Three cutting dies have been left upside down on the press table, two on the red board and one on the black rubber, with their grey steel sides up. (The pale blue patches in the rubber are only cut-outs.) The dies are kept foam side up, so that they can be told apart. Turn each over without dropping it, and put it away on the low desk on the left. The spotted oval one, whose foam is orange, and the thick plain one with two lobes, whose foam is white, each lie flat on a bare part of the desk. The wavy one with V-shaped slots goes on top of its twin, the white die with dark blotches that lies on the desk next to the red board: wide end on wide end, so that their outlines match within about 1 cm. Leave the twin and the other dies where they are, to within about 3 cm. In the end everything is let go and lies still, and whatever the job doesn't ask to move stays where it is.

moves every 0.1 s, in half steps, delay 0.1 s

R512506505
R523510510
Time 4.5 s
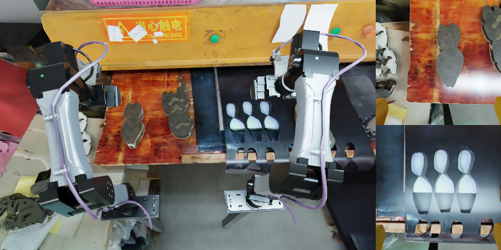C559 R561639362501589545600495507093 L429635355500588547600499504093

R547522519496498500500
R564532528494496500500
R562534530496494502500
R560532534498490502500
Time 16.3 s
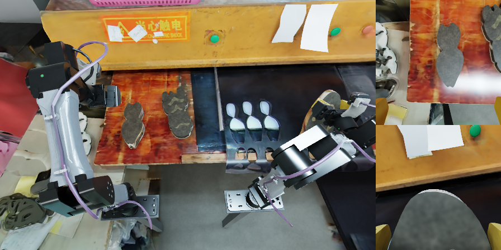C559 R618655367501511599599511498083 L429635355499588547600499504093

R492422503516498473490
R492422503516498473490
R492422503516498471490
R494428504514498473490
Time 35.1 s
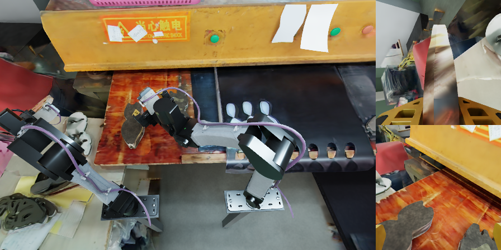C559 R454660368443523579574474561093 L344682368458552574549582470021

R460534505478524501500 L426542497498494536490
R450534505476524500500 L420548501497496540490
R446538500476524500500 L418560504496496536490
R454544501474526498500 L417556506498498532490
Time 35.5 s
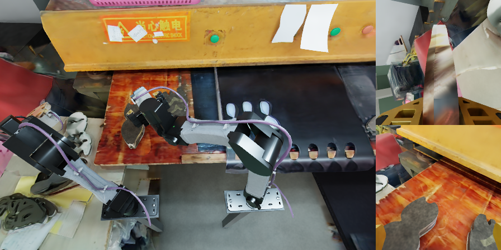C559 R449663369452532582580479556093 L337694367453552571542584466021

R456550501474528498500 L417544512502498532490
R468540500480520499500 L431514511506498530490
R468546498480522497500 L437516514508498527490
R466548498476524496500 L441528516510498525490
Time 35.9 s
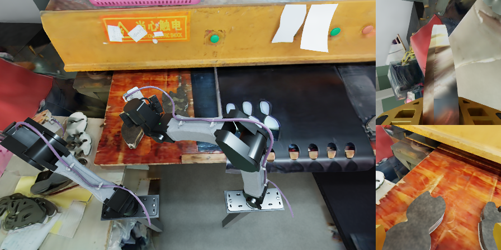C559 R444668370461542582586484549093 L330706368451553569538584462022

R456550501476524498500 L439542518510498523490
R454566495470528496500 L451560513509498519490
R458578495466532492500 L463562508507496515490
R468568494472526492500 L470536506509498515490
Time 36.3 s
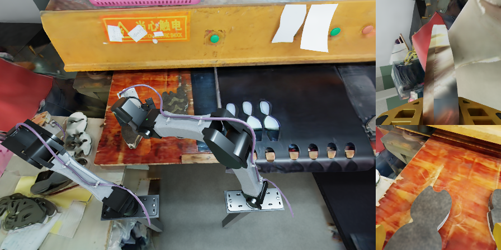C559 R438672372471551581591490540093 L324715370450551570535586462021

R479572491475526490500 L474518504509496515490
R487570487475524490500 L482520501507496513490
R478564493476524492500 L484524499507496511490
R485558489482516493500 L486522497505496508490
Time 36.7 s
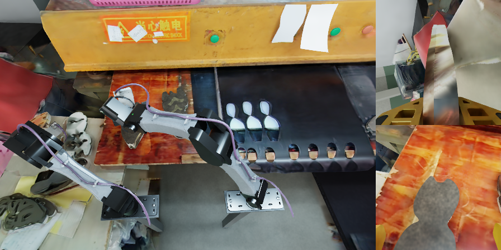C559 R434678373482563576596493528093 L322718371448548571531588464021

R489558485485514491500 L488518495505496508490
R489554485487512491500 L490516495504496506490
R481550489486510493500 L490516495504496506490
R481552487486510493500 L490518495504496506490
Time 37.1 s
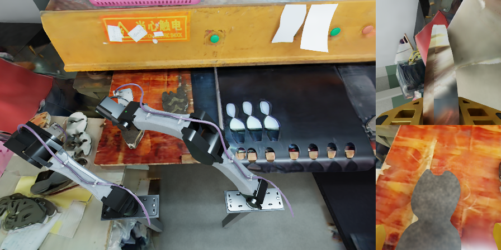C559 R433682374488568573597494522093 L322719372448547571531588464021

R485554485486508493500 L490518495504496506490
R485554485486508493500 L490514495504496504490
R485554485486506493500 L492510493
R485548485488504493500 L494506494
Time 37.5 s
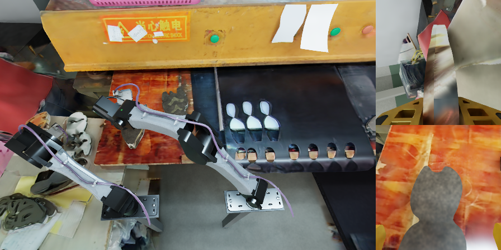C559 R432684374492570571598494517093 L321720372447545572528589465021

R489546483490502493500 L496506494
R491542483492500493500 L496504496
R489538485494498494500 L498504496
R485538487496498496500 L498504496
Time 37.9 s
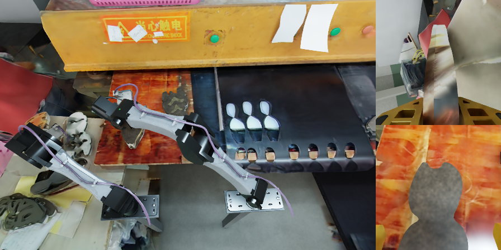C559 R432685374495572569599493515093 L321721372446544572528590466021

R485536487496498496500 L498504496
R487534487 L498504498
R491522487 L500504498
R494506494
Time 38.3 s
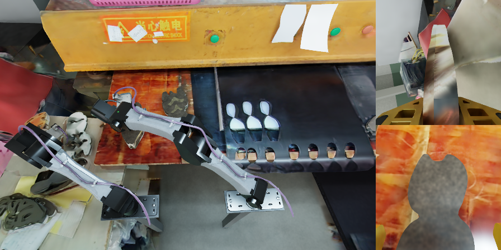C559 R431690373496573568598491516093 L320721371446544572528590466022

R498494500
R500492504
R502496504
R502496504
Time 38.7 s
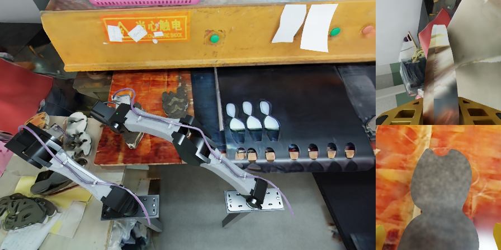C559 R430690372495574567598491517093 L320721371446544571529590467022

R502496504
R502496502
R502496502
R502496502
R500496502
R502498502
R500496502
hold
R500498502 L502502500498500500540
R502500502 L502502500498500500540
R502502504 L502508498494502496540
R502504504 L506514500491502489534
R502508506 L508526499485502485529
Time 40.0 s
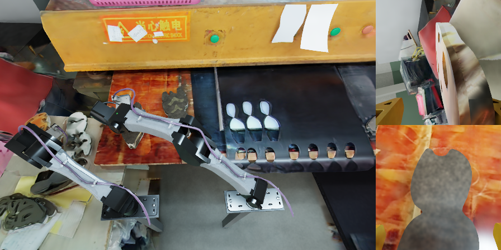C559 R430690372495574567598491517093 L319720371444544571529590467080

R500510506 L510542495479504481513
R499512508 L516554495477504478500
R499516510 L518564495476504476500
R499518512 L523568492474504474500
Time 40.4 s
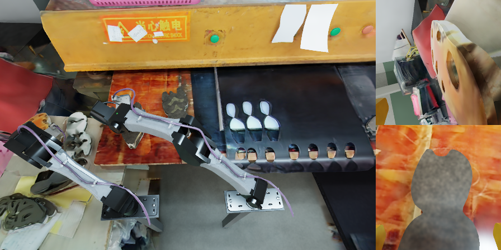C559 R430690372495574568598491517093 L318721371446550568533587463093

R501522512 L529572488470506470500
R501526514 L537568480468506468500
R501528514 L544560477466506468500
R503532516 L550552467468506468500
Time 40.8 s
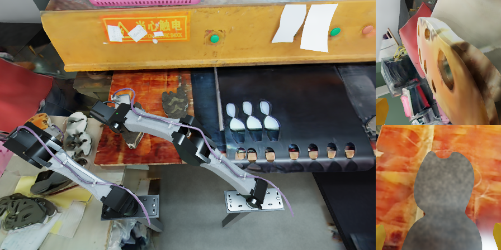C559 R429690372494573568598493516093 L318725370449559562539580455093

R503536516 L557540462470506470500
R503538516 L557506460478506474500
R503542516 L555468460485506481500
R503542516498498494500 L553428463491506485500
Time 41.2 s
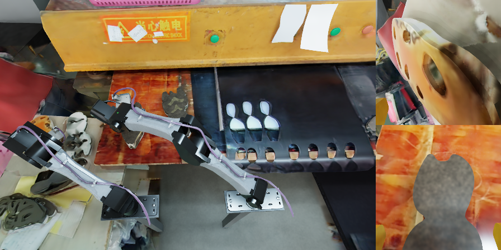C559 R429690374494573568599493516093 L323731365457572555548570447093

R503542516498496494500 L546400467497504490500
R503540514498496494500 L538410478499504492500
R501538514 L547418485507498482500
R501540512 L559430488514494473500
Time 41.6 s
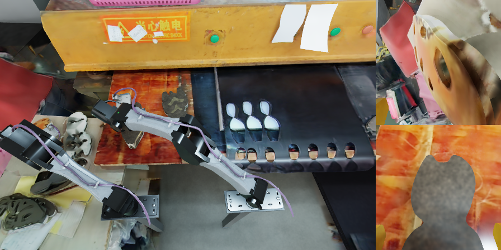C559 R429691375494573569598493516093 L323717363455570555547571448093

R503544512496498496500 L575434485523486461500
R503546514496498494500 L581426489533482460500
R503544516496498496500 L585420494539480461500
R503544516496498496500 L590426496541480459500
